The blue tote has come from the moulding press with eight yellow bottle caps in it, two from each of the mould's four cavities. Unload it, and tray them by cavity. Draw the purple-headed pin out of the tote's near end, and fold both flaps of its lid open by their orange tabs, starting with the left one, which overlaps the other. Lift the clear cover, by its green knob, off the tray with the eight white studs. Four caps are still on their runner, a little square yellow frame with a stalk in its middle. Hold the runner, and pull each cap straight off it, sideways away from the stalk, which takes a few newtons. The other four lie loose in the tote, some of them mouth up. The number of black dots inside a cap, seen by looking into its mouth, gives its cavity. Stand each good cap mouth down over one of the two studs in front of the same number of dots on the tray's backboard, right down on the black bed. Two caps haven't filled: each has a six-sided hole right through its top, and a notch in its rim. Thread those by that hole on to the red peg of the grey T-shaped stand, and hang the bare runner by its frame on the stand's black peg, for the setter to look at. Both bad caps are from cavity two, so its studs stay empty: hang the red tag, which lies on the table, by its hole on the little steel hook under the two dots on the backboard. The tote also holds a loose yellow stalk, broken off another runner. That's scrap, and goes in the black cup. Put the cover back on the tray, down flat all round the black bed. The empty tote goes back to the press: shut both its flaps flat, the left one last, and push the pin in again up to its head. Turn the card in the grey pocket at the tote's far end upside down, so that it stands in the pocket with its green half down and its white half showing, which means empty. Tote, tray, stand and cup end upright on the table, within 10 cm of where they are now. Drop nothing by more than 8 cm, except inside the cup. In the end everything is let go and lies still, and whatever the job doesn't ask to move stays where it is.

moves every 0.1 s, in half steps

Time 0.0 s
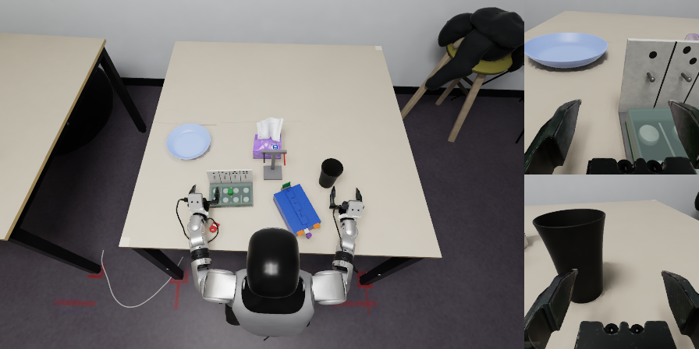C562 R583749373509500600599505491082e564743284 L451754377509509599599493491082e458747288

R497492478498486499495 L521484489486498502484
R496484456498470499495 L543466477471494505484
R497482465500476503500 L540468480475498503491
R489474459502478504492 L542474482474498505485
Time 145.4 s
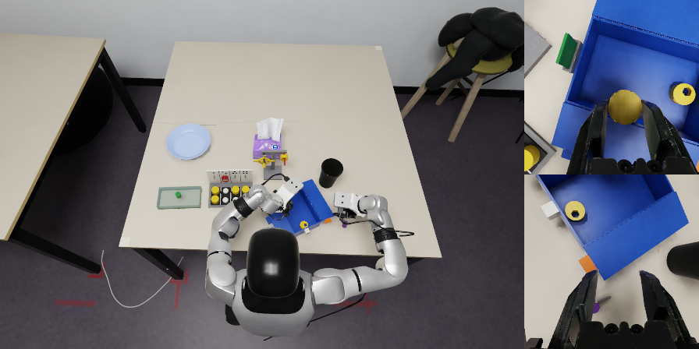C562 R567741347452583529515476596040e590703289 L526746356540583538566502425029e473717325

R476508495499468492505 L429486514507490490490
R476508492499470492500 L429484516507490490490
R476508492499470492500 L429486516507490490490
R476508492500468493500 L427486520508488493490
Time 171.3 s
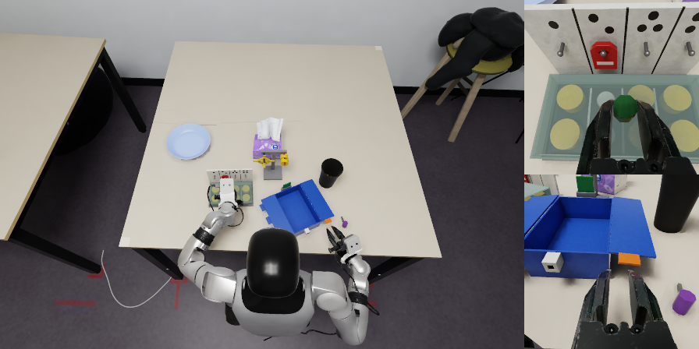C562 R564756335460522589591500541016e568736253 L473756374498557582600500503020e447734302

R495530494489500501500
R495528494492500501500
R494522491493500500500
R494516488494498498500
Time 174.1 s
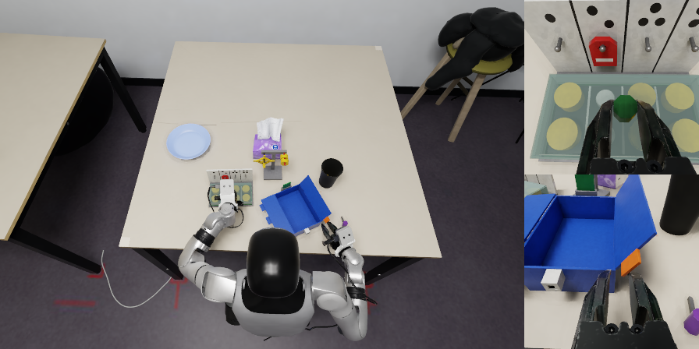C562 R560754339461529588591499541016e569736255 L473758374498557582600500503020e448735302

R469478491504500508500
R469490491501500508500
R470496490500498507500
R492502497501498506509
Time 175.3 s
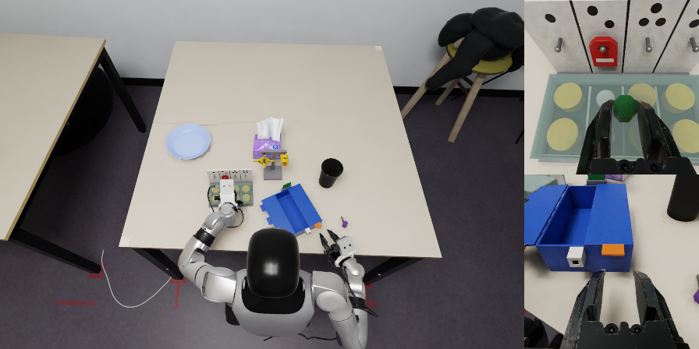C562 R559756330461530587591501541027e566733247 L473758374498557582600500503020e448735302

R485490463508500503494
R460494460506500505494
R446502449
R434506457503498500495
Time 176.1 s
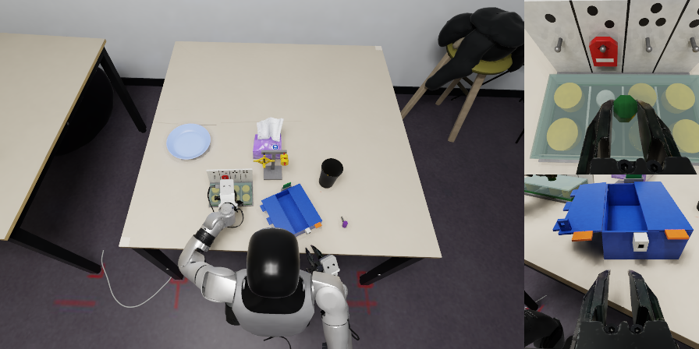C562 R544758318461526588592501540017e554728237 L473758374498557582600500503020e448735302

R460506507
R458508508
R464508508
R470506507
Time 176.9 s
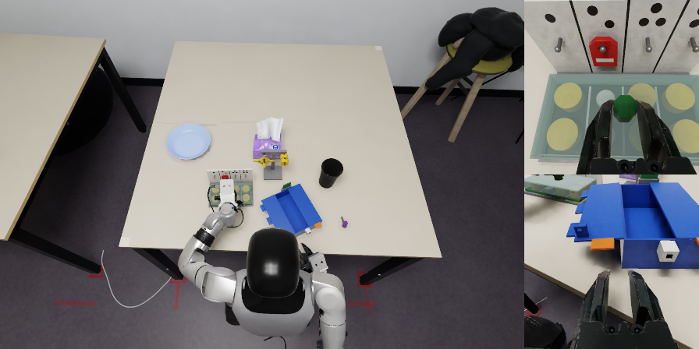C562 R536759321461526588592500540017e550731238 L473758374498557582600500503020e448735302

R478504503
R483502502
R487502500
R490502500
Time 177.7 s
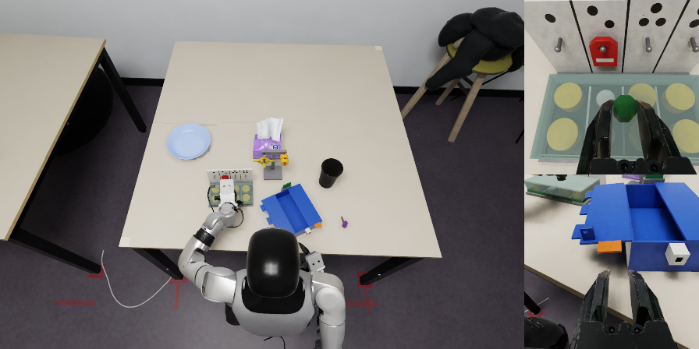C562 R534759321460526588591501541017e549731239 L473758374498557582600500503020e448735302

R496500499
hold
hold
hold
R494504521500498500500 L501500498499500502517
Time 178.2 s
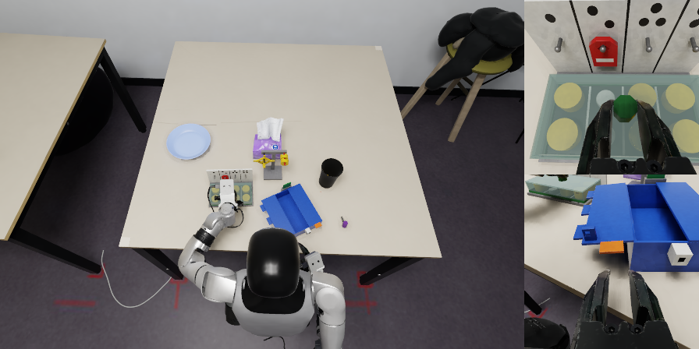C562 R533760322460526588591502541017e549732239 L473758374498557582600500503021e448735302

R487508543 L501502498499500502517
R487510540 L501500498500500500514
R491512521 L502490504
R496504505 L502492504
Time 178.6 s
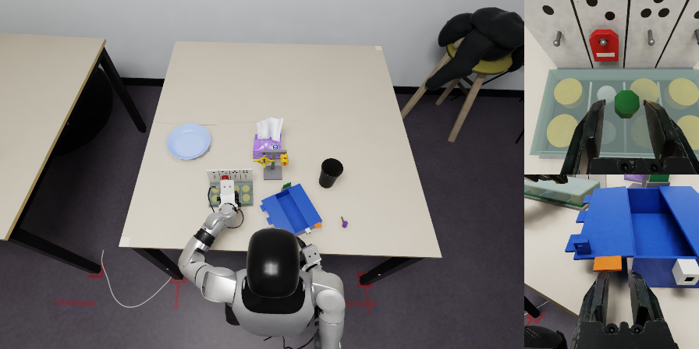C562 R531761327459526588591502542017e550736243 L473759373497558581600501503036e448735301

R499496502 L502492504
R500484500 L501478488
R500474500 L502464474
R503462502 L504454462
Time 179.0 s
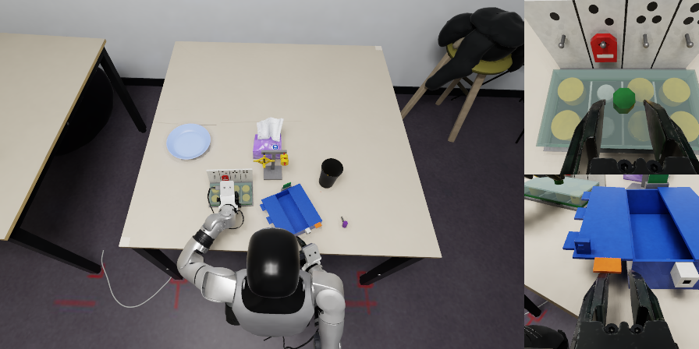C562 R532758327460527587591502541017e550735243 L474755371497557582600500503036e447734301

R505456504 L500454460
R514460508 L499470474
R520468510 L500486487
R527478513 L497496498
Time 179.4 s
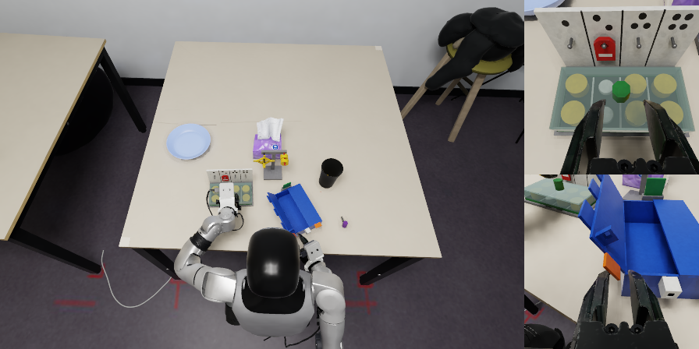C562 R533754328460528587591499542017e551735243 L474750367498557582600500503036e445734299

R529482515501500508500 L496498499
R529490515501500508500 L496500499
R529496515501500508500 L496500499
R507502500501500506508
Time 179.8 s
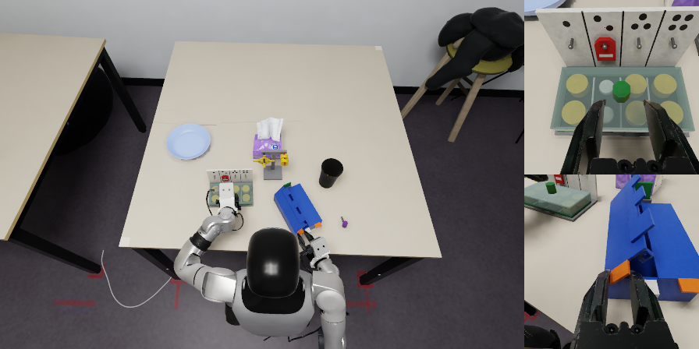C562 R538753330459528587590500543019e553737245 L474750367498557582600500503036e445734299

R484504488501500506508
R481504485501500506507
R487508490
R500510490
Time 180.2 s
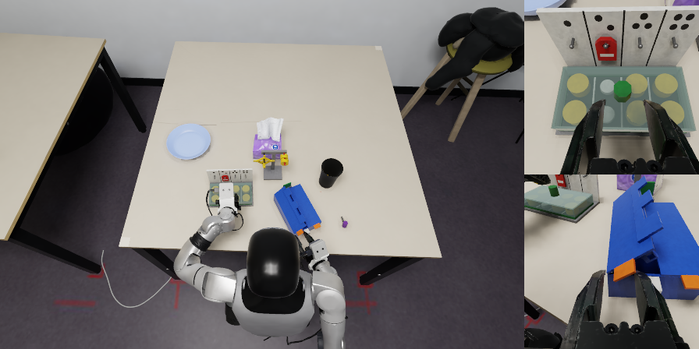C562 R536754329459526587591502542027e552735243 L474750367497557582600500503036e445733299

R504508485
R520500467
R535500448501502498500
R559502469496508499500
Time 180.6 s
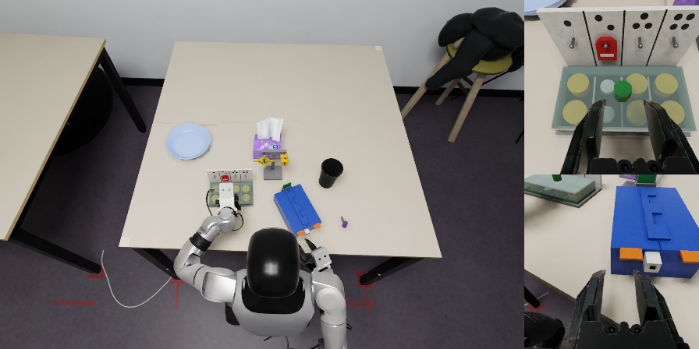C562 R539756322459530586590500543027e552731240 L474750367497557582600500503036e445733299

R573502503495514504500
R583506526490516503500
R561508516492514504500
R561508516490514503500
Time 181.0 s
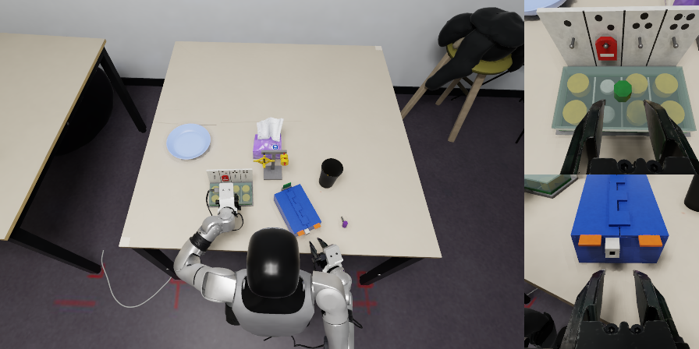C562 R550758324466535587593500537027e557732241 L474750367497557582600500503036e445733299

R569510518489516504500
R585512524486518502500
R561506516490514503500
R563506516490514503505
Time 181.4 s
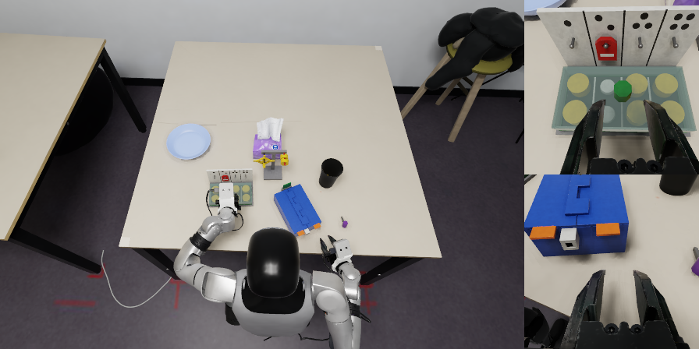C562 R561760327472542587595501530028e562733245 L474750367497557582600500503036e445733299

R571508519490516503505
R580510524489518501500
R561506516493516502500
R553502513495514504500
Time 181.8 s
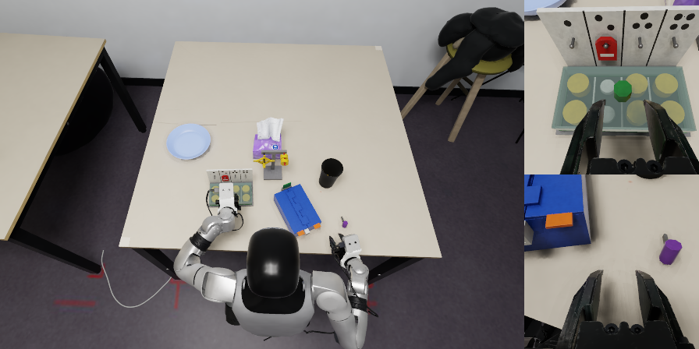C562 R571763330479548585597501523032e566734249 L474750367497557582600500503036e445733299

R550498513498512503500
R549498515498510503500
R541496512498510503500
R534494511498508503500
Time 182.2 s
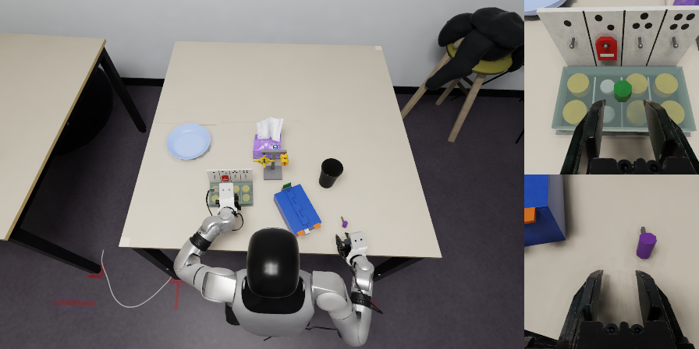C562 R577765332484552584598500519032e569734252 L474750367497557582600500503036e445733299

R530492510499508504500
R530492510502508504500
R527490511502508504500
R527488511503506502500
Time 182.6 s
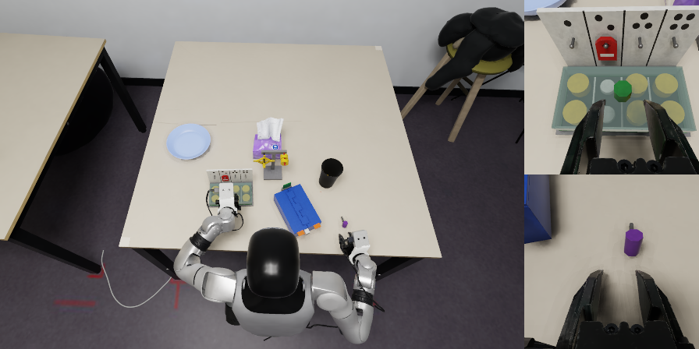C562 R581766332486554583599501516032e570734253 L474750367497557582600500503036e445733299

R526488509502506504500
R520488507502504504500
R514486508505504504500
R510484507505504504500
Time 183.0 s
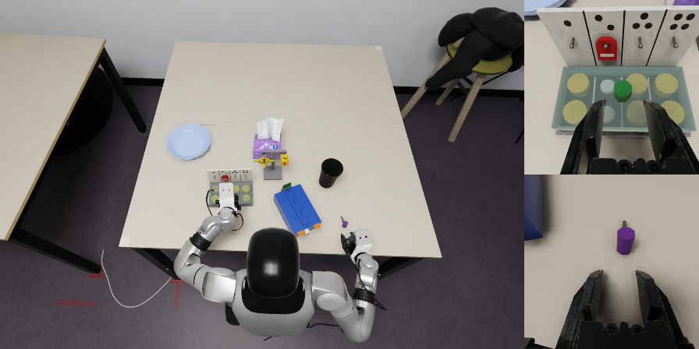C562 R582767332487555582599501515032e571734254 L474750367497557582600500503036e445733299

R510484507506504505500
R508484509506504505500
R508482509508502503500
R508486506506502502500
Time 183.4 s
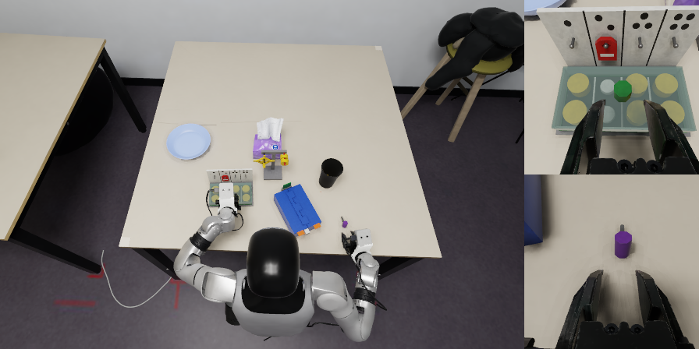C562 R583765333487554583599502514032e571734255 L474750367497557582600500503036e445733299

R506492502
R503496502
hold
hold
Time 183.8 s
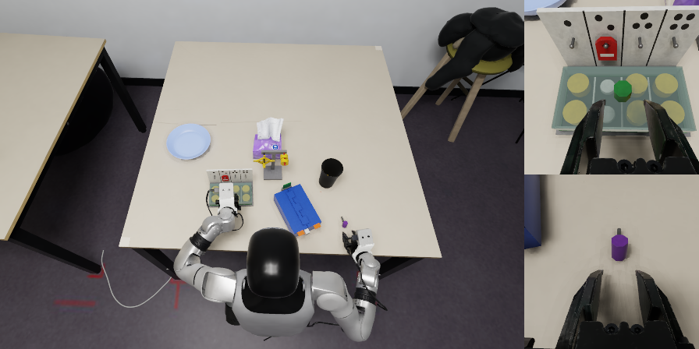C562 R584765333487553584599502514032e572735255 L474750367497557582600500503036e445733299

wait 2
R496506522
R493512545
R489516550
R492516540494500498500
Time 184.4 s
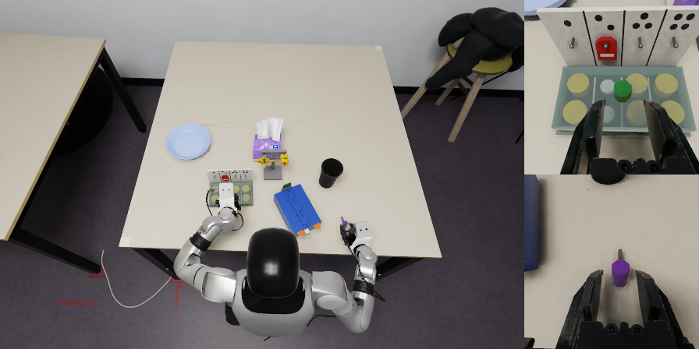C562 R582764341486550585599504514032e572736261 L474750367497557582600500503036e445733299

R497514520492500497500
R498512506494500495500
R500510497495500496468
R500506497496498495468
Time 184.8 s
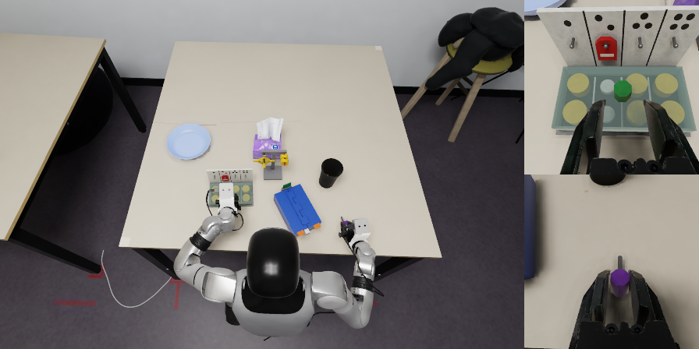C562 R582765343486551585599504514018e573737263 L474750367497557582600500503036e445733299

R500506497498498496482
R501506498498500496484
R501506498498500496484
R501506498497500498484
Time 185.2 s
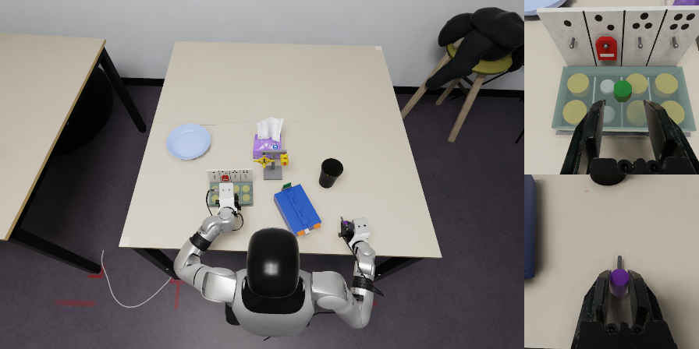C562 R582765343486551585599503514017e573737262 L474750367497557582600500503036e445733299

R492486481500496497490
R481464465503494500490
R466460449509488502490
R455464448515484507490
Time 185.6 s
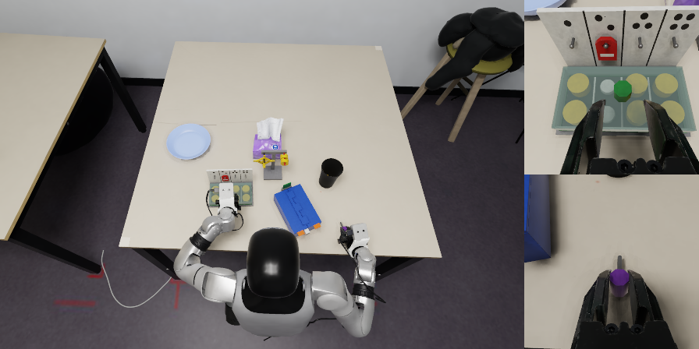C562 R579763336484553583598501518017e572735256 L474750367497557582600500503036e445733299

R449472448518482509490
R445472450520482507490
R442474451521482506490
R442476453519482505490
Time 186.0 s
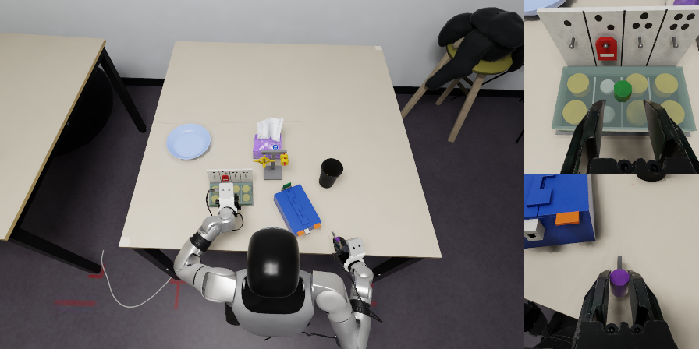C562 R570760326474545585596504528017e566732246 L474750367497557582600500503036e445733299

R438480463516482505490
R439484474514484501490
R442488481512486501490
R449490484509488502490
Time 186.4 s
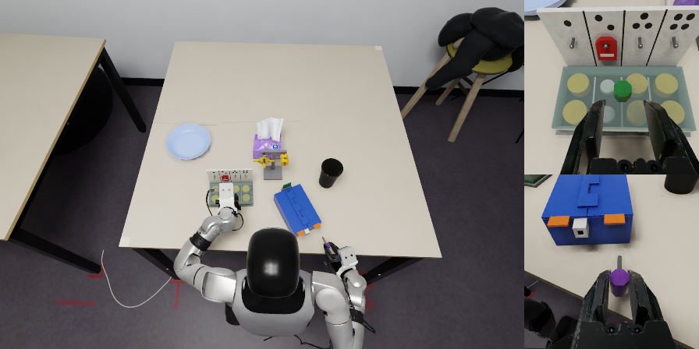C562 R560758321466539586593503536017e560730240 L474750367497557582600500503036e445733299

R463492486506490502490
R469494494506494502490
R473494499504494501490
R476496502
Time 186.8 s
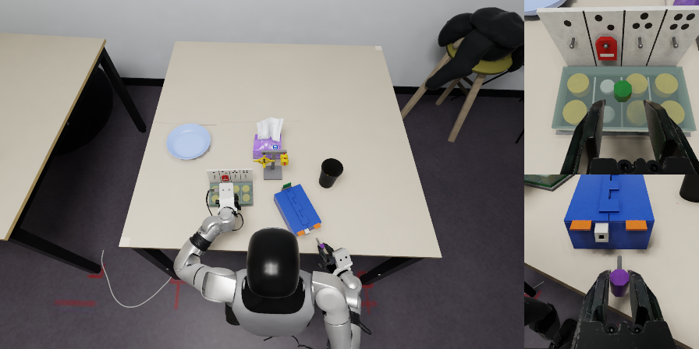C562 R555758320462536585592502540017e558730239 L474750367497557582600500503036e445733299

R478496503503496502490
R479498501
R480496503503498502490
R479494504
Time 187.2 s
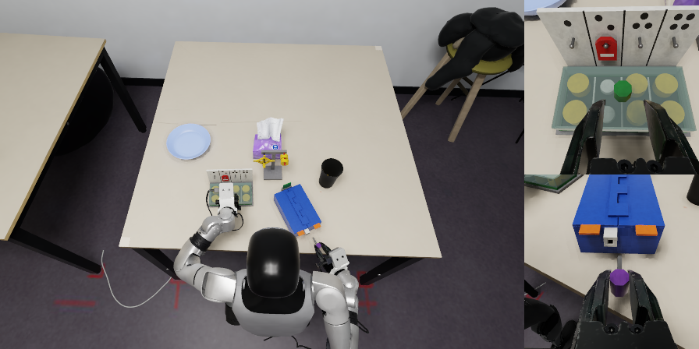C562 R552757321460535585591502541017e558730240 L474750367497557582600500503036e445733299

R486496502
R490498500
R496498499
R496498499
R496498499
R496498499
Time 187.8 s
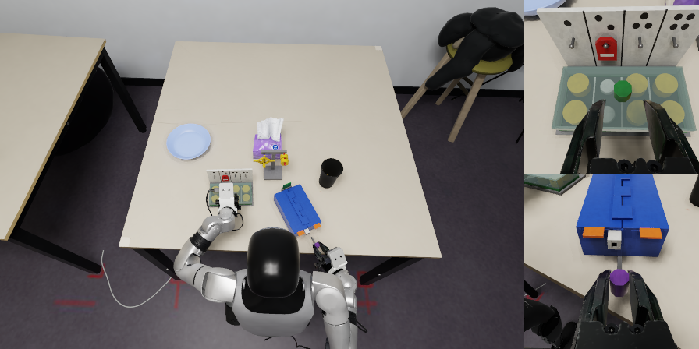C562 R551757321460535585591502542017e557730240 L474750367497557582600500503036e445733299

R496498499
hold
hold
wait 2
R496498502
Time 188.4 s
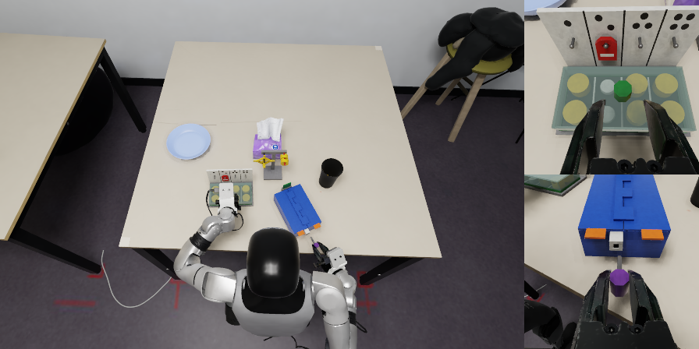C562 R550757321460534585591502542017e557730239 L474750367497557582600500503036e445733299

R491494506
R487494507
R491498506
R495500504
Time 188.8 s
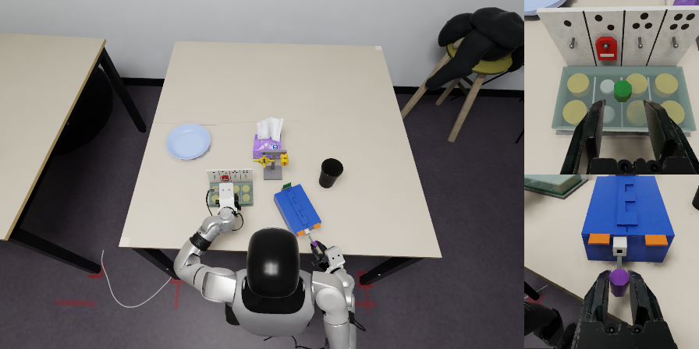C562 R549756322460534585591502542017e557730240 L474750367497557582600500503036e445733299

hold
hold
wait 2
R499500504
R498498506
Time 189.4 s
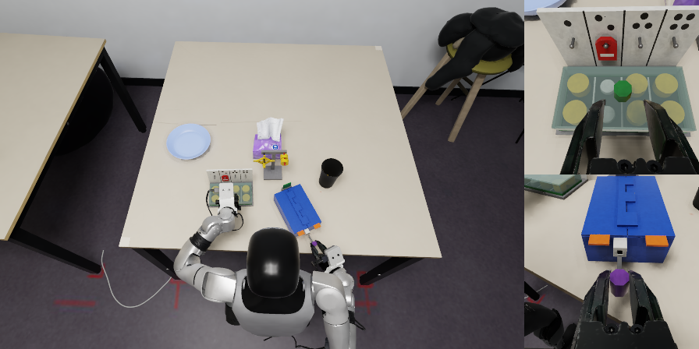C562 R549756322460534585591502542016e557731240 L474750367497557582600500503036e445733299

R496500509
R496500512
R496500512
R495502514
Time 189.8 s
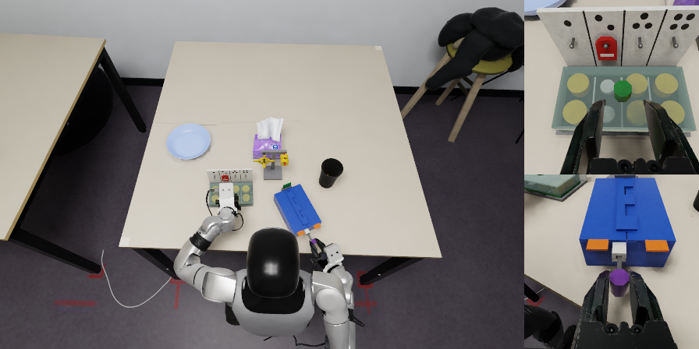C562 R548756324460534585591503541016e557732241 L474750367497557582600500503036e445733299

R492500514
R493500512
R493500512
R493500515
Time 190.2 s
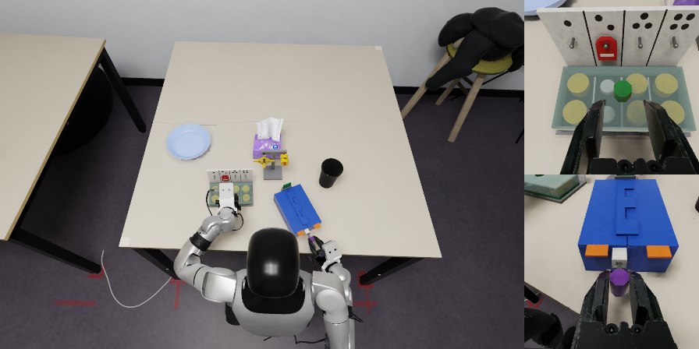C562 R547756326460534585591503541016e558733243 L474750367497557582600500503036e445733299

R493500515
R497500508
hold
hold
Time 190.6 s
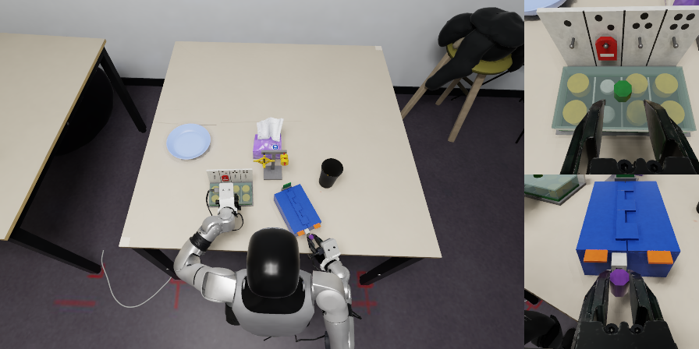C562 R546756328460534585591503541016e558735244 L474750367497557582600500503036e445733299

hold
R499500502500498500514
R499500502500498500508
R500500500500498500506
hold
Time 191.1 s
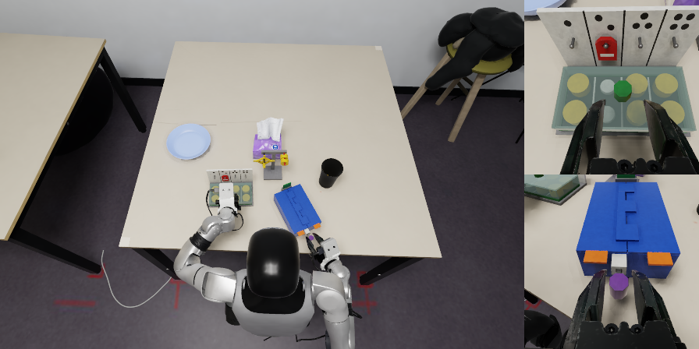C562 R546756328460534585591502542025e559734244 L474750367497557582600500503036e445733299

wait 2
R507504485
R512508471
R519508462
R519506462
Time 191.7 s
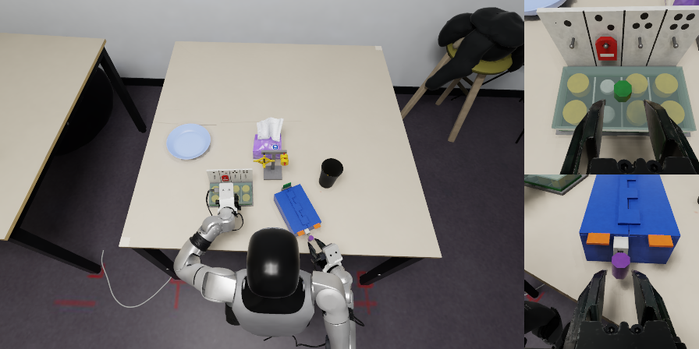C562 R548758323460536584590501543025e558732241 L474750367497557582600500503036e445733299

R513502480
R504496498
R499494504502502504489
R499496504502502504489
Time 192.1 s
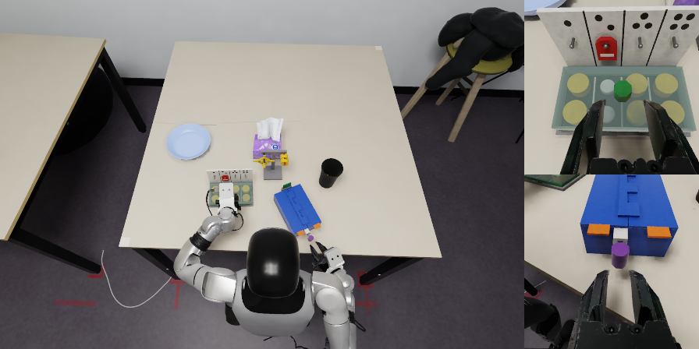C562 R549759321460535584590501543017e557731240 L474750367497557582600500503036e445733299

R498496506502502504487
R498496506502502504492
R496498505
R496498505
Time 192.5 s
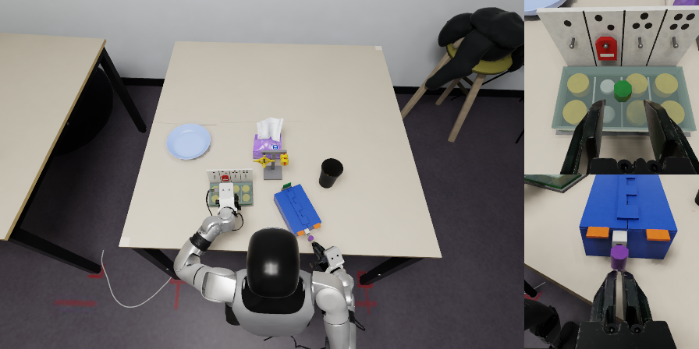C562 R549758322460535585590500543003e557731241 L474750367497557582600500503036e445733299

R493498512
R491498518
R487498523
R487498523
